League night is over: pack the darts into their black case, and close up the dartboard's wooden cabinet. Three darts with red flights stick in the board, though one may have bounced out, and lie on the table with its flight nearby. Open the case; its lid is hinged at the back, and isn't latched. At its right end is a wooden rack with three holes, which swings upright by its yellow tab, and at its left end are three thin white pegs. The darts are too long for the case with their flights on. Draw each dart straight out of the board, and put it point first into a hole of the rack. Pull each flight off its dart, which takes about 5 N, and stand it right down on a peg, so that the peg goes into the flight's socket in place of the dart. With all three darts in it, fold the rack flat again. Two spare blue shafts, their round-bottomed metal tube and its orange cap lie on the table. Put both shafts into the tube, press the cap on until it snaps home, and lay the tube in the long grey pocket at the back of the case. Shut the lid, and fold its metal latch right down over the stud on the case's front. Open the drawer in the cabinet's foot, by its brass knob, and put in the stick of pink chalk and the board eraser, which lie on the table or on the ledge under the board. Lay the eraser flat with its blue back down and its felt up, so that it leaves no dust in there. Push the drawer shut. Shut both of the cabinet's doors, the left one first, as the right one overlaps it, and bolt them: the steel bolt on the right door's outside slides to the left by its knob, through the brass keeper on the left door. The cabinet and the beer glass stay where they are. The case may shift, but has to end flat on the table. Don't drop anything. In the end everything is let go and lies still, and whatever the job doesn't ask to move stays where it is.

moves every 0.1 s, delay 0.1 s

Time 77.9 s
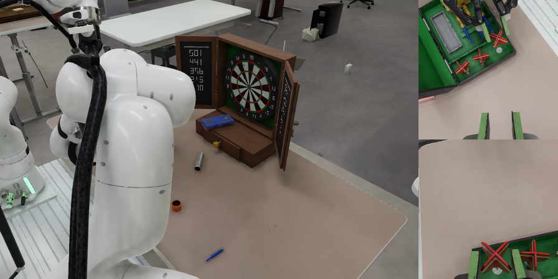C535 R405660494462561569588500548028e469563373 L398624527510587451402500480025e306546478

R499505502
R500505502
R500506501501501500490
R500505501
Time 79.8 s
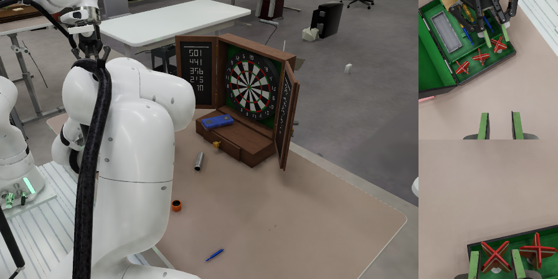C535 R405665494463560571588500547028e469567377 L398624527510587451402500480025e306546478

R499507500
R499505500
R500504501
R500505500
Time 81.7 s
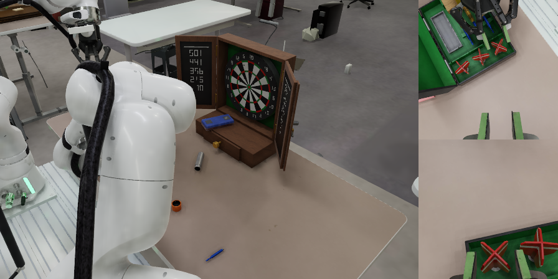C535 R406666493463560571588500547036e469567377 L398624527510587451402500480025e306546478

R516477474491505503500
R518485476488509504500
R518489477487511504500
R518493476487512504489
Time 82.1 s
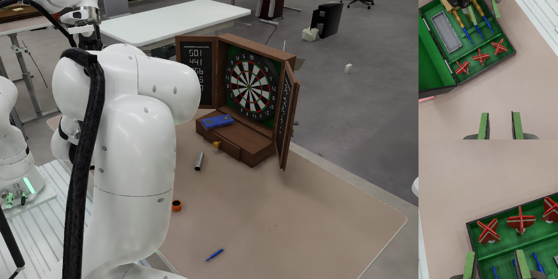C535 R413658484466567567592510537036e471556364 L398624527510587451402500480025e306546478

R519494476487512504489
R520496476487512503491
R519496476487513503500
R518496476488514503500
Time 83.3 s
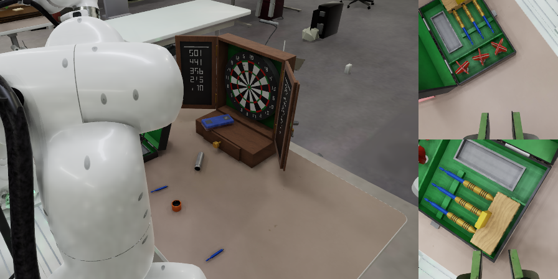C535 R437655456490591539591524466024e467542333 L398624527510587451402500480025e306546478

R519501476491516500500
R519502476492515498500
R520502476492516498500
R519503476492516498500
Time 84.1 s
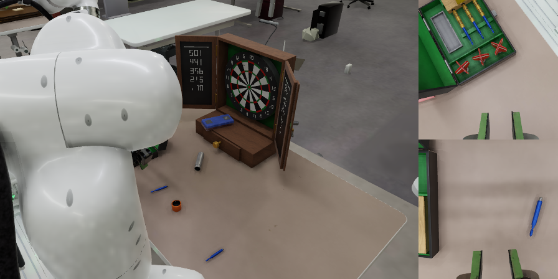C535 R452657440506598520567510427024e467540323 L398624527510587451402500480025e306546478

R512505485495509497500
R506502491498505499500
R505503493498505499500
R505504493498505498500
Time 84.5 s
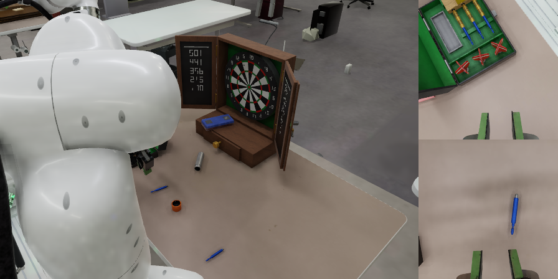C535 R455658436510598514559505419024e467540323 L398624527510587451402500480025e306546478

R505505493498505498500
R504505494498505499500
R504505494498504499500
R503504494498504499500
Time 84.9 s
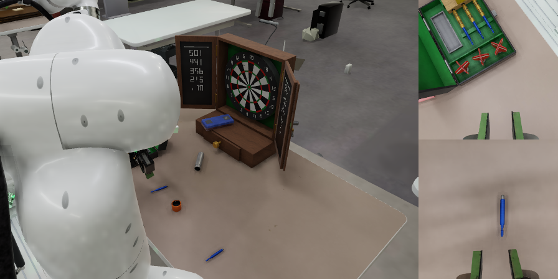C535 R457660433513599511552502415024e466540323 L398624527510587451402500480025e306546478

R503505494498504499500
R503504496
R501502499
hold
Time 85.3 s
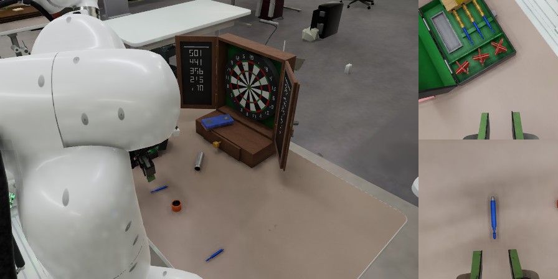C535 R459661432515599508549500413024e466540323 L398624527510587451402500480025e306546478

hold
hold
hold
R504508501 L506487498501501500500
R507517504 L512473496502502500500
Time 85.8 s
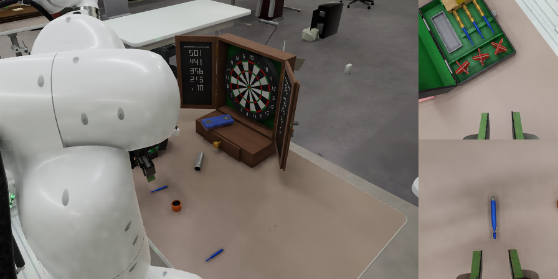C535 R459662432515599508549500413024e466540324 L398623527510587451402500480025e306546478

R509522507 L515464494503502500500
R505513505 L507480496
R503509502 L509484495502501500522
R502512501 L515479493503502500522
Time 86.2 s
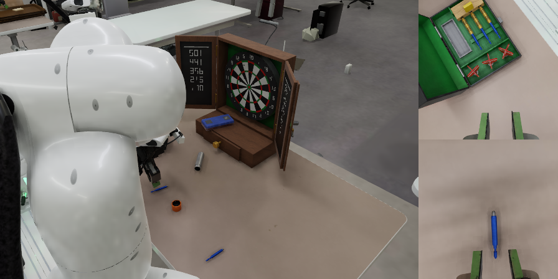C535 R461669433514599508549500413024e468541330 L403613525509589454401501483026e307546478

R503519502 L521468490504502500519
R502513502 L511482494501501501510
R501506501 L513488494501501500500
R500504501 L520485490502502500500
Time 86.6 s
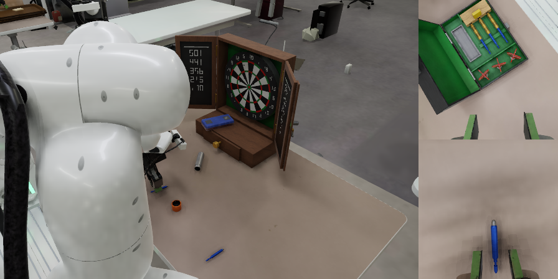C535 R462674434514599508549500413024e468542334 L409604522507590458401501485047e310545479

R501508501 L528477486504502500500
R501506501 L516487492
R501503501 L516492492502501500500
R500501500 L522491488502502500500
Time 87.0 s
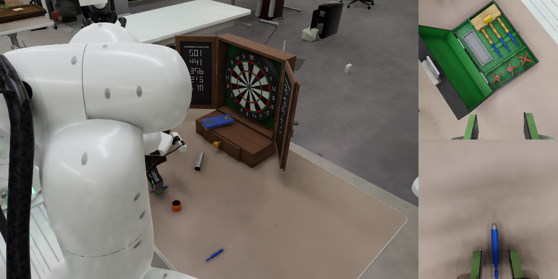C535 R463677434515599508549500413024e469542336 L417597518506592461401502488047e315544479

R500502500 L532488482504502500500
R500502500 L520494490
R500501501501500500476 L517498491501501500500
R501501501501500500476 L522498488502501500500
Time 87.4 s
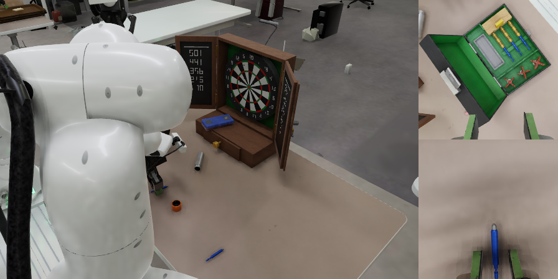C535 R462677434515599508549500413023e469542336 L427594513505593465400502490047e320543479

R501501500500500499478 L534499481504502500500
R500501499500500500488 L522500488
R499501499500500500495 L517502491501501500500
R499501499500500500495 L521503488502501499500
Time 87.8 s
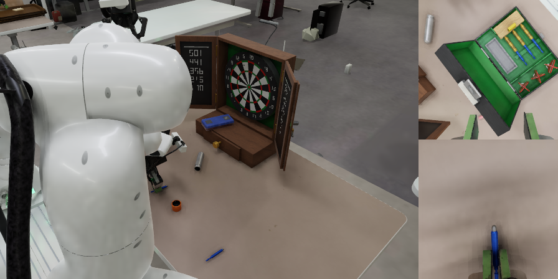C535 R463677434515598509549500413006e469542336 L437594507504595468400502493047e327542479

R499501499500500500495 L533506481503502500500
L521505488
L517505492502501500500
L520507488503501499500
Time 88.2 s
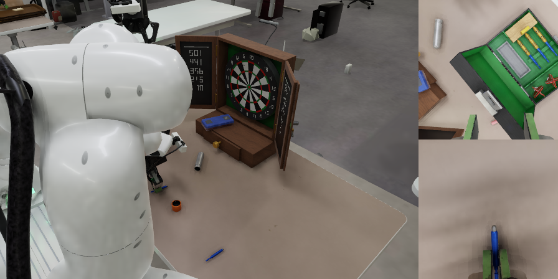C535 R463677434515598509549500413006e469542336 L446596502503596471400502495047e334541478

L530513481504502500500
L520510490
L516508493502501500500
L519510489502501499500
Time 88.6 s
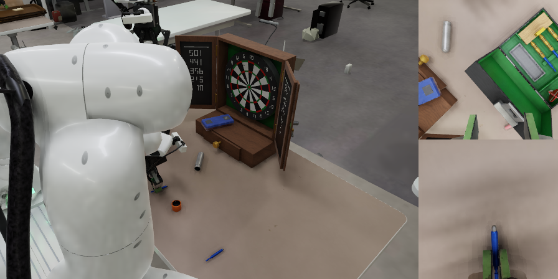C535 R463677434515598509549500413006e469542336 L455600496502597475400502498047e340541477

L528518482503502500500
L519514490
R500492499 L515510493502501500500
R500483499 L517513491503501499500
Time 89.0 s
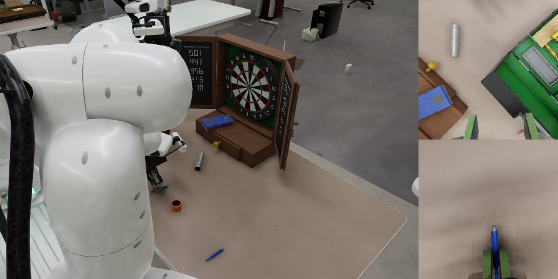C535 R463677434515598509549500413006e468542335 L464606491502598478400502500047e348542476

R501474499 L526522484504502500500
R501481500 L518516490
R503483497502502505495 L514513494502501500500
R506480495505504509495 L514516492502502499500
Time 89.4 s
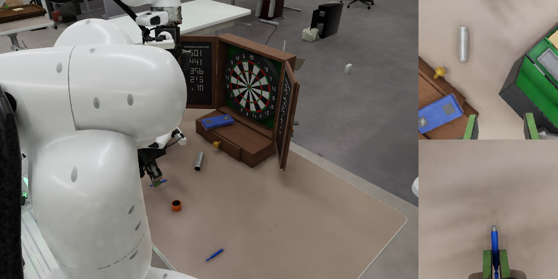C535 R463670434514599509548501412006e467541329 L471613486501598482400502502047e354543475

R510471491507504510495 L522527486504502500500
R504482492504502505495 L516518492
R503486495503502506495 L512514495502501500500
R506483496505504509495 L513518494502502500500
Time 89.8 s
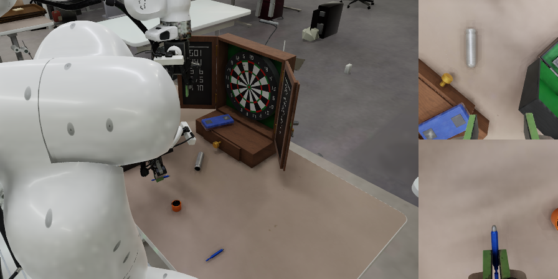C535 R465662431504599515542512410006e467540317 L478621482501599486400502504047e360545473

R510474493506504511495 L519530488503502500500
R503483492504501506495 L515520492
R502485495503501506495 L510516496502501500500
R505482496504504508495 L509520496503502500500
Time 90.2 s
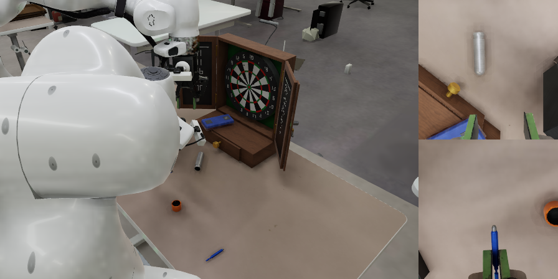C535 R468655428494598521536522409006e467540308 L484630479500599489400501507047e366547471

R510474492506504511495 L515534490504502500500
R503483492503501507495 L511522493
R502485495503501507495 L506518498502501500500
R505481496504504509495 L506522499503502500500
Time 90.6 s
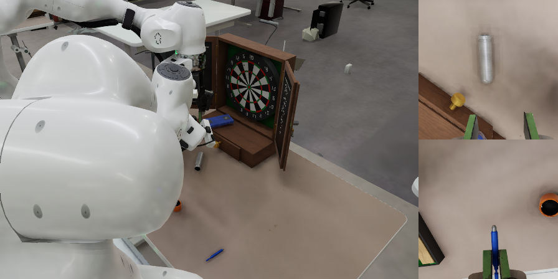C535 R471648426483595527528531409006e469542298 L488640476500600493400501509047e372550469

R509473493505504511495 L510537494504502500500
R503483492503501506495 L508524495
R502485496503501506495e508505485 L503519499502501499500
R504482496503503509495e510506483 L502523501502502500500
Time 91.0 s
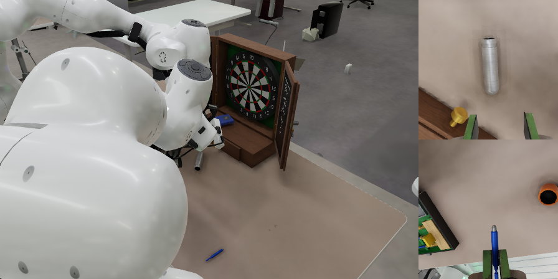C535 R474641424475591533520538410006e470543292 L491651474500600497401500512047e376552468

R509473493505504512495 L504538498503502500500
R503482494503501507495 L505525498
R504480495503502509495 L501504499
R507473494504504514495 L498494501
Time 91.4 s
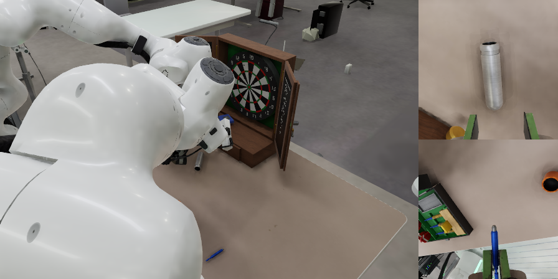C535 R476634422466586538510544411006e473546285 L493661474500600500401500514047e380555467

R507473493505502511495 L498499501
R505474492504501510495 L500503501
R505472495503504513495
R506474496503502511495
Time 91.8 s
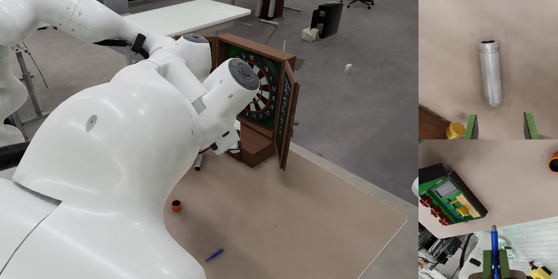C535 R479624420454577545497549413006e475548279 L492660474500600500401500513047e379554467

R504474495504501510495
R502476498503502511495
R504472497504502512495
R501477498502501508495
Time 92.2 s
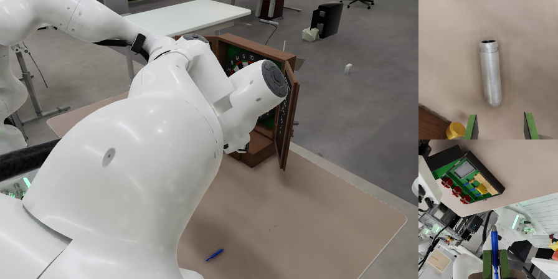C535 R482614418444566550485552416006e476551275 L492660474500600500401500513047e379554467

R497482502501501505495e499500499
R497484503501500504495
R498486502501500503495
R499489502501500503495
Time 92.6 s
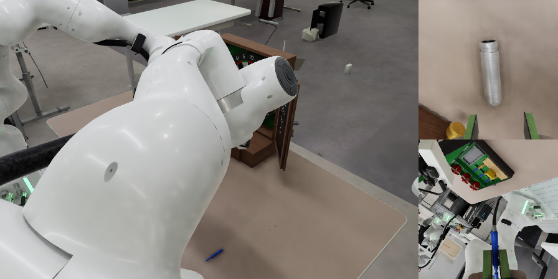C535 R481608419440561552480551417006e477551274 L492660474500600500401500513047e379554467

R499489502
R499489501501500502495
R499489501501500503495
R498490501501499503495
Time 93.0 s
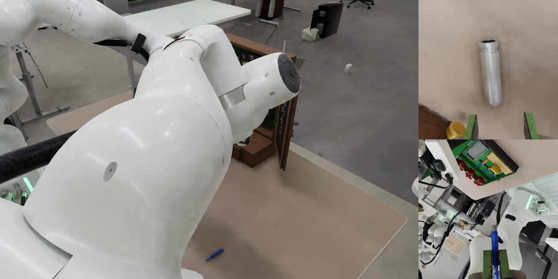C535 R481605419439559553478551417006e477551274 L492660474500600500401500513047e379554467

R499493500
R499495500
R500497500
R500497500
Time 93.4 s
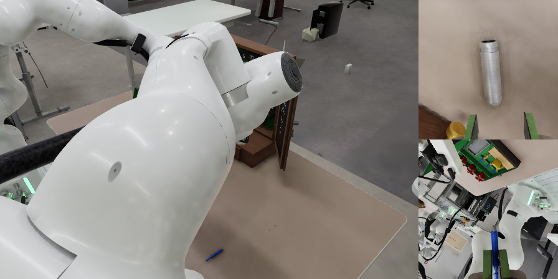C535 R481603420438558553477551417006e477551274 L492660474500600500401500513047e379554467

R500497500
R500496500
R499497500
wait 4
L504513495
L508527491
